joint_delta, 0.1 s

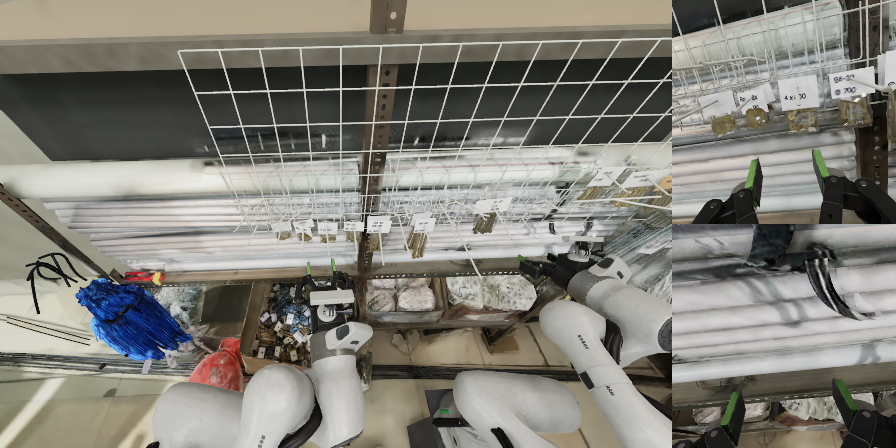R joints -8 -71 -42 -172 -13 158 -33, 348 -548 696, 84 -1 -54, 0 -100 3, 88. L joints -13 -89 -53 -169 31 152 -78, 280 89 811, 99 11 4, 11 -99 -4, 56. Camera -75 59 1370, 66 -2 -75, -4 -100 -1

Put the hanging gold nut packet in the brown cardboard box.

L554477510485536619451495
